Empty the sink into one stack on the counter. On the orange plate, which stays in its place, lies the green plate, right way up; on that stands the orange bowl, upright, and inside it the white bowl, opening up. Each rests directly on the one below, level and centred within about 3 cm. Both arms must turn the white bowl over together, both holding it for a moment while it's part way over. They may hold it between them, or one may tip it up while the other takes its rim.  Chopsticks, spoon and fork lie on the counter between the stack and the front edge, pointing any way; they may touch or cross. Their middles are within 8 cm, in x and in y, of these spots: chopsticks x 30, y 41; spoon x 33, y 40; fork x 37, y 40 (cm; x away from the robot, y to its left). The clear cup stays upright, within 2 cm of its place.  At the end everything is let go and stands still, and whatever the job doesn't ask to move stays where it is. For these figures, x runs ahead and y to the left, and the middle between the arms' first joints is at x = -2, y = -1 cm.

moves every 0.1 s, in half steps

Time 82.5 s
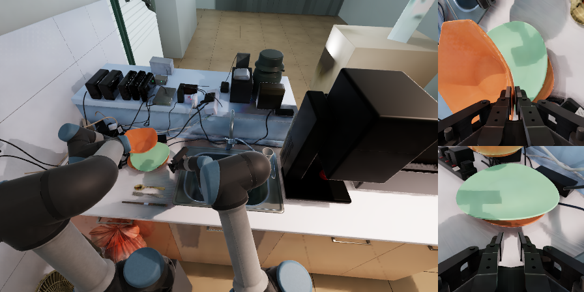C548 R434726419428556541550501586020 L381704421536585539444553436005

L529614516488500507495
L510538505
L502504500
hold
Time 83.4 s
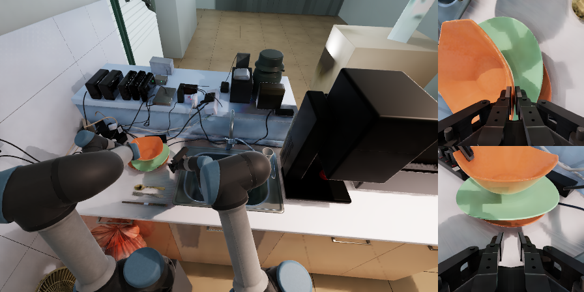C548 R434726419428556541550501586020 L383717423534587536443550435005

L500520498
L500518498
L500514498
L500510500500500500521
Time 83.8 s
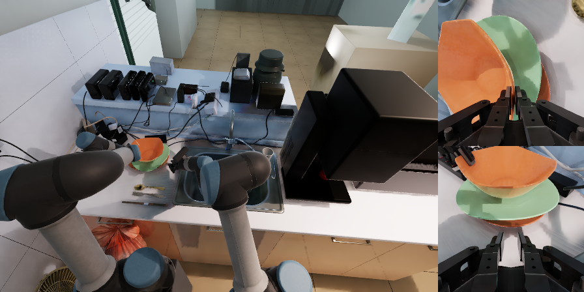C548 R434726419428556541550501586020 L383719423534587536443550435005

L500506498500500500521
L500504498500500500521
L500504498500500498509
hold
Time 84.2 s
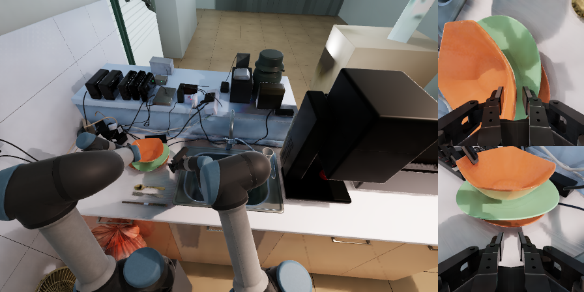C548 R434726419428556541550501586020 L383720423535586536443550435026

hold
hold
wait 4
L491474489
L479448479
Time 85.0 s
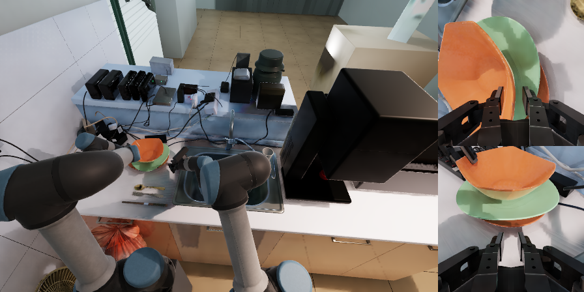C548 R434726419428556541550501586020 L383718422535586536443550435026

L479424477
L485420485
L491418491
L490416493
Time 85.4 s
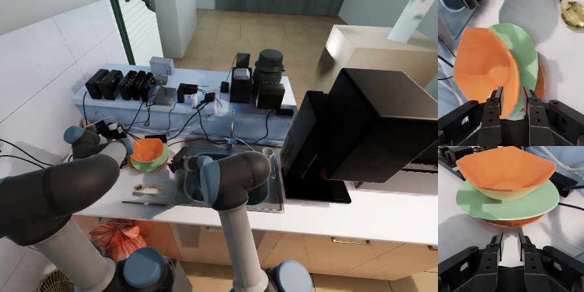C548 R434726419428556541550501586020 L380705418535586536444550434026

L519414483
L548412473
L568410464
L571410462
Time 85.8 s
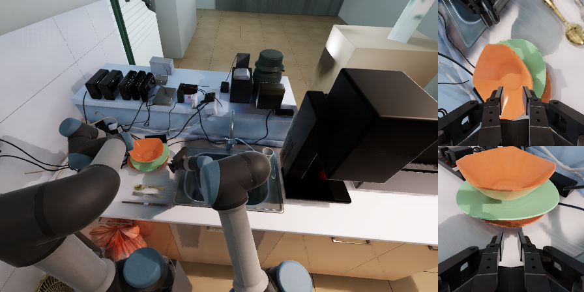C548 R434726419428556541550501586020 L388690414535586536443550435026

L571412462
L571414460
L546444475
L521474489
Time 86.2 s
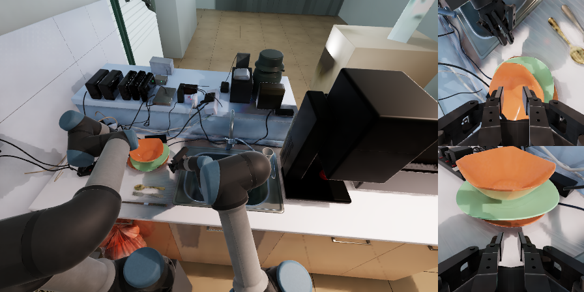C548 R434726419428556541550501586020 L398678408535586536443551435026

hold
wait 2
R514504507502502496500
R551516521503506488500
R608534539506512476500
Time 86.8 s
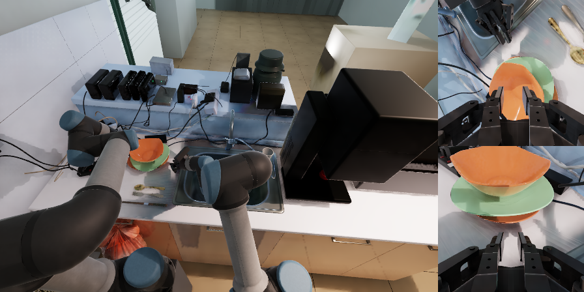C548 R439728421432559543552497585020 L398678408535586536443550435026

R665550549504516464500
R715564548503518452500
R752572534500516442500
R780578508494514435500
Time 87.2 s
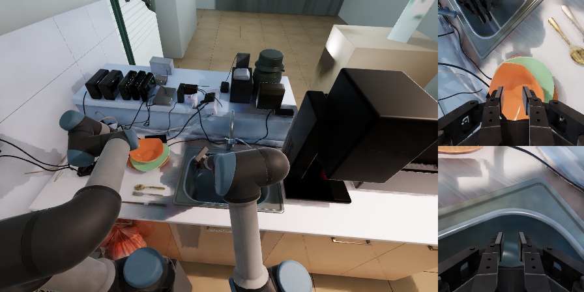C548 R478739428457575550557479580020 L398678408535586536443550435026

R792576476486510433500
R790572444478508434500
R772564415472502440500
R745554395469498446500
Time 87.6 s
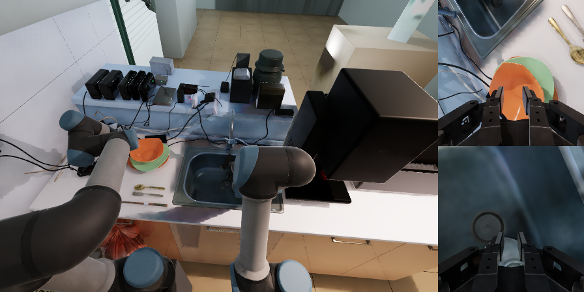C548 R528751418492591540549469581020 L398678408535586536443550435026

R710542385467496454500
R667532390468496464500
R622522408474496474500
R572514438483496485500
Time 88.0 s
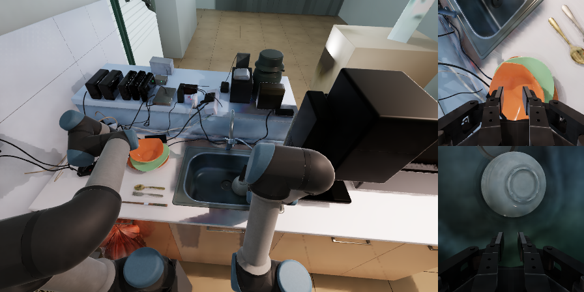C548 R555756401511596524541473587020 L398678408535586536443550435026

R532506470492498494500
R509504491
R502502496
hold
hold
R500504498
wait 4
L508506506498500500500
L530522528494500496500
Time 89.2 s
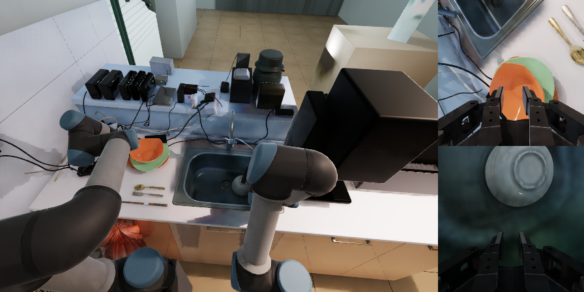C548 R559757398514597521539475588020 L399678409535586536444550434026

L565546556487498491500
L605574585479496487500
L644600599473496484500
L682626604469496484500
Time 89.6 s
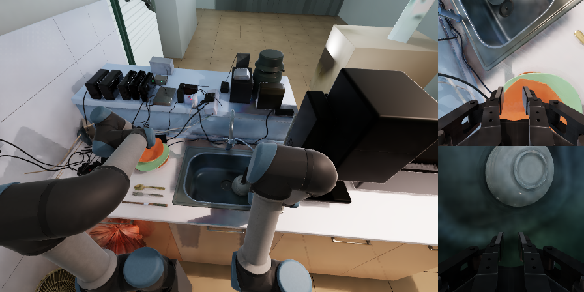C548 R559757398514597521540475588020 L419691424542587525449545427026

L712646596463494486500
L738664577459494487500
L753676552456494491500
L665618523472496496500
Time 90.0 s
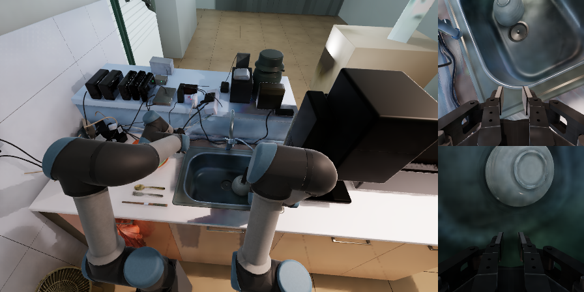C548 R559757398514597521540475588020 L460719436547588505454530416026

L666618505474494500500
L677632485472494502500
L735676465462494504500
L704660447466496506500
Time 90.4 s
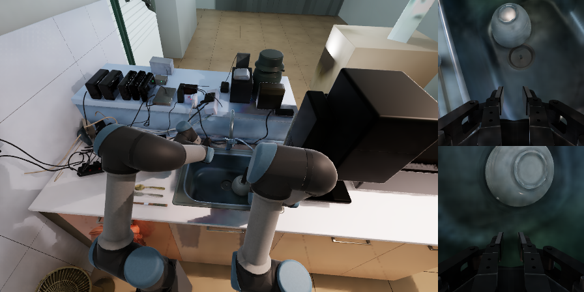C548 R559757398514597521540475588020 L494743433546588491457513411026

L668638441472496506500
L624608446478496507500
L575570463486496505500
L531536482494498502500
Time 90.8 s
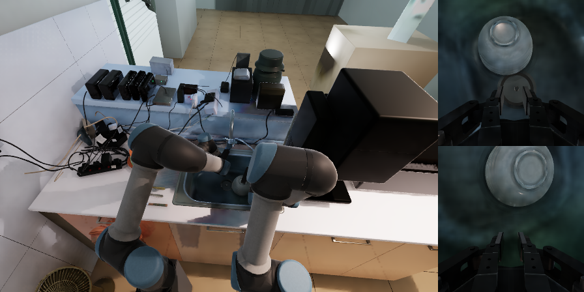C548 R559757398514597521540475588020 L515760425543588481459500409026

L506514494
L500508498
L498508496
L498508496
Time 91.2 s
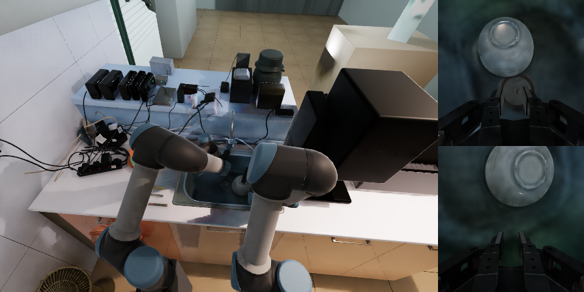C548 R559757398514597521540475588020 L516760425543588481459500409026

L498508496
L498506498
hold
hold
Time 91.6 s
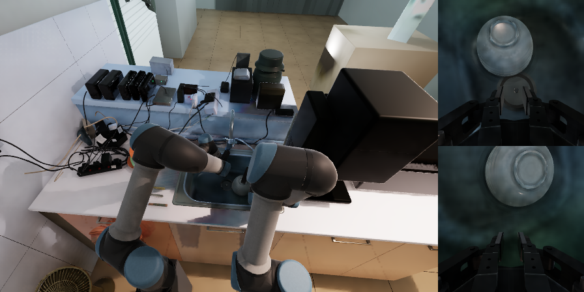C548 R559757398514597521540475588020 L515761425543588481459500409026

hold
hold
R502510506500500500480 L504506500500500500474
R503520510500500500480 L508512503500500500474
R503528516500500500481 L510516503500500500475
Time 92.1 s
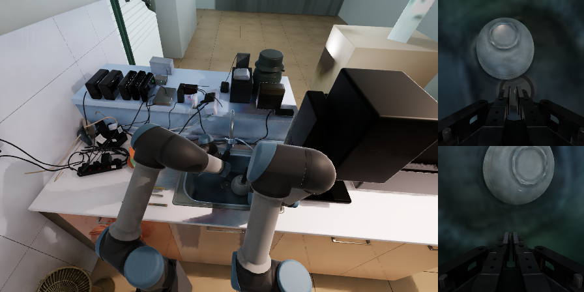C548 R559759399514597521540475588003 L516762425543588481459500409005

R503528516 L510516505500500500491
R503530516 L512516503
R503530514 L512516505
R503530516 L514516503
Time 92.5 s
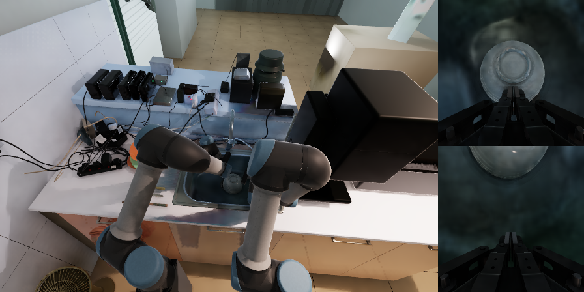C548 R560764401514597521540475588001 L517765425543588480459500409001

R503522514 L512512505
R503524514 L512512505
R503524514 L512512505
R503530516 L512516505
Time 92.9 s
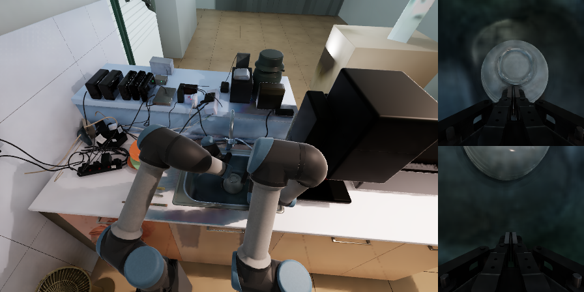C548 R560770404514597521540475588001 L519767426543588481459500409001

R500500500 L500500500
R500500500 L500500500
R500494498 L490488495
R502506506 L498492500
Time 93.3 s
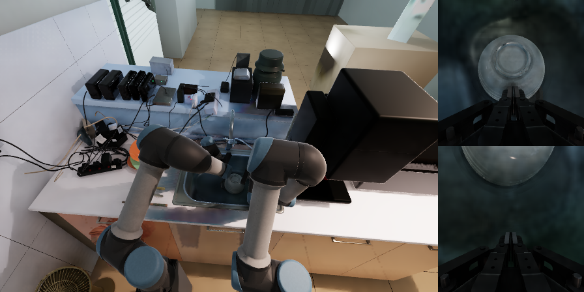C548 R561770405514597521540475588001 L518767425543588480459500409001

L498492500
L500496502
L500496502
L500496502
R492504507500496500499 L496494504500496500499
R485508515498494500499 L490494505500494500499
R479514521498492502499 L488494505500492500499
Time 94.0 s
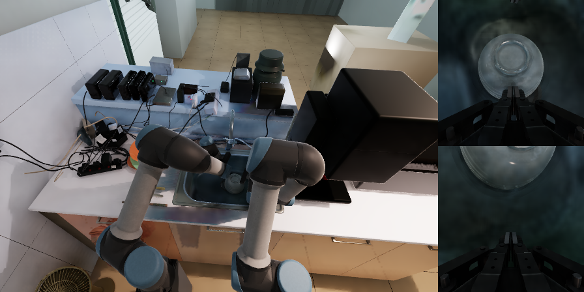C548 R560771406513597521538475589001 L517767425543588481461499408001

R479514521498492502499 L488496505500492500499
R477516521498490502499 L488494507500490500499
R483512515498492500499 L490494505502494500499
R483512515498494500499 L486500505502494500499
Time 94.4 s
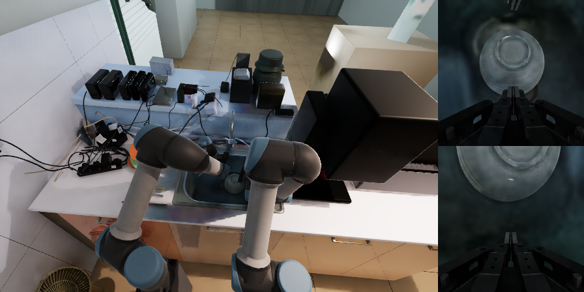C548 R556773410512597520533477591001 L515767426544588483465499406001

R481512515498494500499 L482508503502494500499
R477516521498492502499 L478512505500492500499
R479516519498490502499 L480516501500492500499
R481514517498492502499 L482516501500492500499
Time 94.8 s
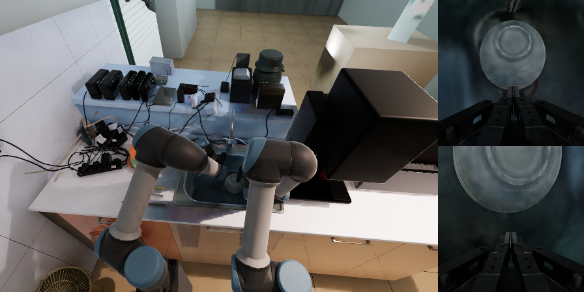C548 R553775413510597520530478593001 L512768427545588485469500405001

R481512515498492500499 L482516499500492500499
R487508509 L488512501
R492510505 L494514500
R496514502 L500518498
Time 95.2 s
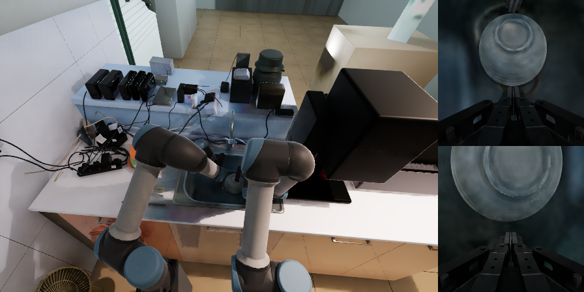C548 R551777415510598520527478594001 L510771427545588487472500404001

R496516504 L500520498
R496516504 L502518498
R496512504 L502516500
R496512502 L502516500
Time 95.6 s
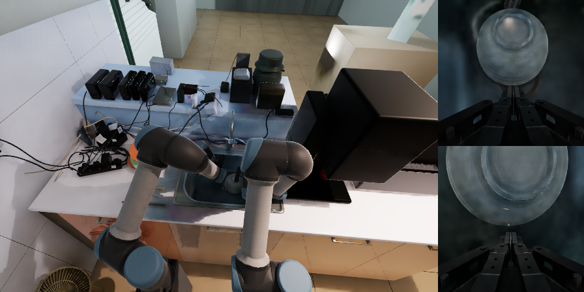C548 R551780415510598519527479594001 L510773426545588487472500404001

R498508502 L502512500
R498510502 L502512500
R498510504 L504510500
R500510502 L502512500
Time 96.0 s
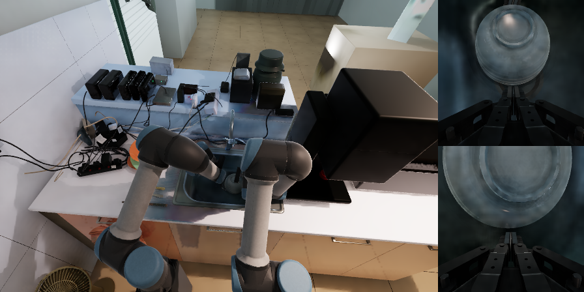C548 R551781415510598519527479594001 L510775426545588487472500404001

R500506502 L502508500
R496504502 L504506500
R494504502 L506502498
R492502501 L508502499
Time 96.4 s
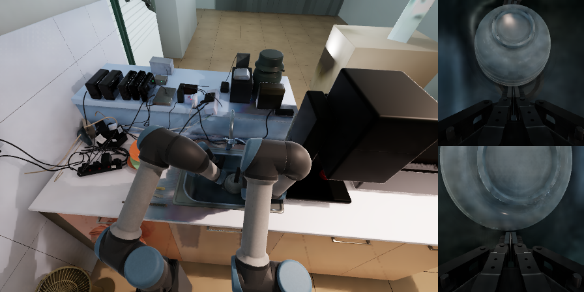C548 R550782416510598520527479594001 L511776426545588487472500404001

R494502502 L506502498
R494502502 L506502500
R494502502 L506502498
R492500501 L506502498
